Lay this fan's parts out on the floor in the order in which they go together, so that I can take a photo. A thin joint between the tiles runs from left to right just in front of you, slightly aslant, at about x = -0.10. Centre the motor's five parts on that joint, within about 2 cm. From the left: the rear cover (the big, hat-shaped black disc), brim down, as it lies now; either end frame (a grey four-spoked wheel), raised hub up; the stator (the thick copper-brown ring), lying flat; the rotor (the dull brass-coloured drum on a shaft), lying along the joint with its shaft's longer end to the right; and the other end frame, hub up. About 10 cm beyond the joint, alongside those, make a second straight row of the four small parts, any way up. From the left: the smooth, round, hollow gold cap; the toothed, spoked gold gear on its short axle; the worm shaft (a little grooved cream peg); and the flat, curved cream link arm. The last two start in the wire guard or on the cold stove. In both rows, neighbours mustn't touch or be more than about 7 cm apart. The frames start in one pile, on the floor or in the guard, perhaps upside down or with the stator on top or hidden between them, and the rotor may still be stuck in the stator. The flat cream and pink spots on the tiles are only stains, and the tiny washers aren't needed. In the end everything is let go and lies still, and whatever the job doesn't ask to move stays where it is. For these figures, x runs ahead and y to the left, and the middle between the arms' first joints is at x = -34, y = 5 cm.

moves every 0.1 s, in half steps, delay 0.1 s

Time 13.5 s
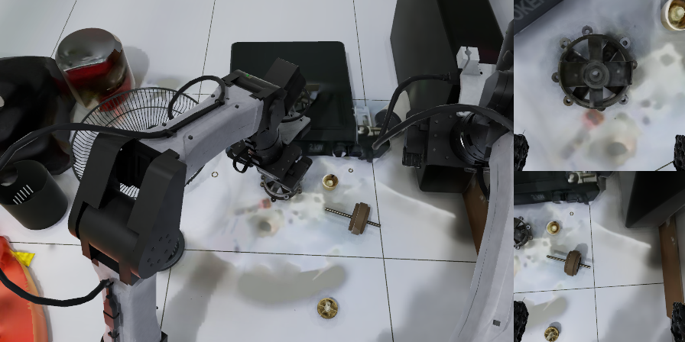C557 R558624337505588546599501486094 L503678363518597515581494442093

L519530535510496503500
L517532531510496505500
L514528529510496505500
L514522525510496505500
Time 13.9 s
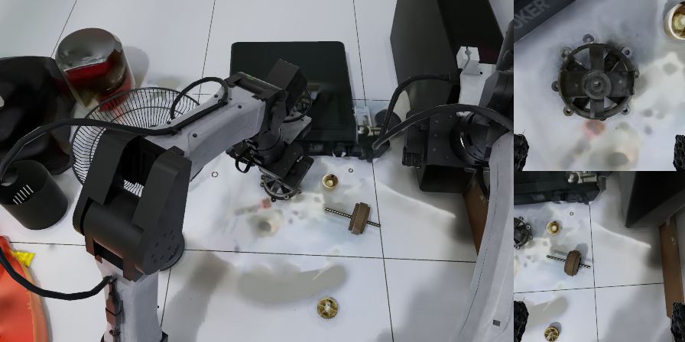C557 R558624337505588546599501486094 L504679365518597516582494443093

L512520523508496505500
L512522521508496505500
L510522521508496505500
L510522521508496505500
L510522521508496505500
L510522521508496505500
L510520519508496505500
L510522519508496505500
L510520519508496505500
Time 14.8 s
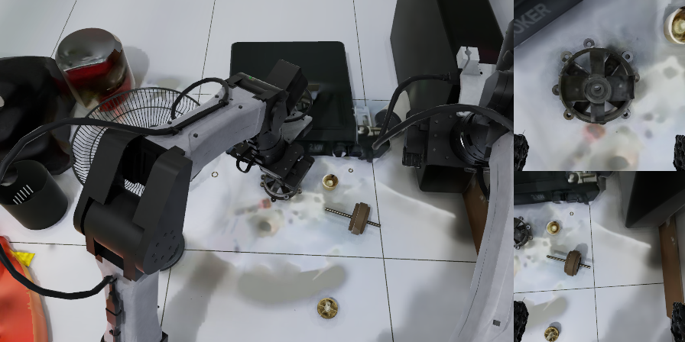C557 R558624337505588546599501486094 L505680365518597517582494443093

L510520521508496505500
L510518521508496505500
L510518521508496505500
L514534527508496505500
L517550531508496505500
L516550529508496505500
L514552529508496505500
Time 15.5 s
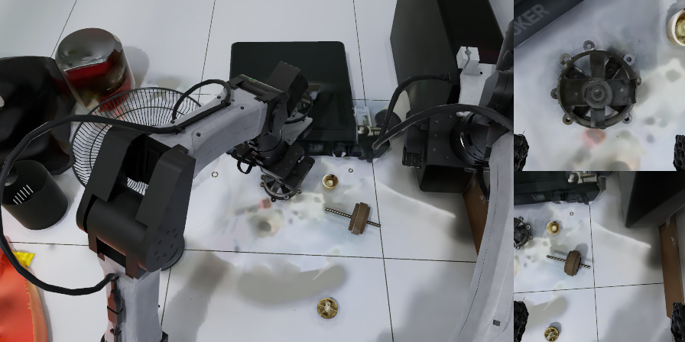C557 R558624337505588546599501486094 L505682366518597516582494443093

L516548529510496505500
L517546531510496503500
L516546529508496505500
L514538527508498505500
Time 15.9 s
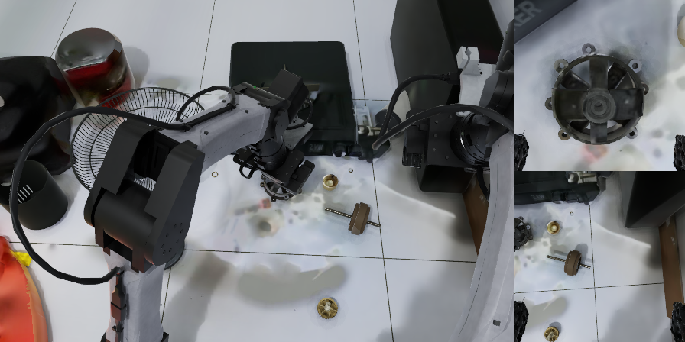C557 R558624337505588546599501486094 L506687367518597516582494443093

L514536525508496503500
L514534525510496503500
L514534525510496503500
L512538523508498505500
